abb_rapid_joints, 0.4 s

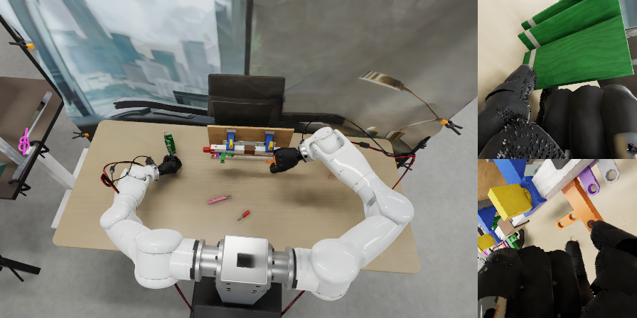R joints -18 -38 10 -84 -118 -41 -63, 458 -127 221, 30 5 -95, 20 -98 1, 24, tips -21 -135 203, -17 -163 197, -21 -125 110, -6 -125 109, 8 -117 98. L joints 55 -45 -37 -40 141 22 50, 555 375 28, 77 20 -61, 26 -97 1, 19, tips -11 130 204, -2 155 195, -19 123 108, -9 124 93, 8 116 92. Camera -135 20 1262, 50 2 -86, 7 -100 2
T_ROB_R: MoveAbsJ [-17.7,-38.4,10.3,-84.5,-118.1,-41.4,-63.1], vmax, fine, tool0;
T_ROB_R: g_MoveTo 23.7;
T_ROB_R: Set_thumb [-21.4,-135.4,202.6];
T_ROB_R: Set_index [-16.6,-162.6,196.5];
T_ROB_R: Set_middle [-20.9,-124.8,110.4];
T_ROB_R: Set_ring [-5.8,-125.0,109.3];
T_ROB_R: Set_little [8.2,-117.3,98.3];
T_ROB_L: MoveAbsJ [55.3,-45.1,-37.1,-40.3,140.8,21.5,50.3], vmax, fine, tool0;
T_ROB_L: g_MoveTo 19.0;
T_ROB_L: Set_thumb [-11.1,130.3,203.5];
T_ROB_L: Set_index [-2.0,155.0,195.4];
T_ROB_L: Set_middle [-19.2,123.0,108.1];
T_ROB_L: Set_ring [-9.1,124.0,93.5];
T_ROB_L: Set_little [7.6,115.6,92.4];

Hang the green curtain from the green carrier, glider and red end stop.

T_ROB_R: g_MoveTo 27.1;
T_ROB_R: Set_thumb [-20.8,-135.8,202.4];
T_ROB_R: Set_index [-16.3,-162.0,196.3];
T_ROB_R: Set_little [8.1,-117.4,98.1];
T_ROB_L: MoveAbsJ [53.2,-47.6,-36.6,-35.3,141.6,22.9,52.0], vmax, fine, tool0;
T_ROB_L: g_MoveTo 0.0;
T_ROB_L: Set_thumb [-3.0,139.6,198.4];
T_ROB_L: Set_index [1.9,145.2,188.8];
T_ROB_L: Set_little [7.5,115.7,92.4];
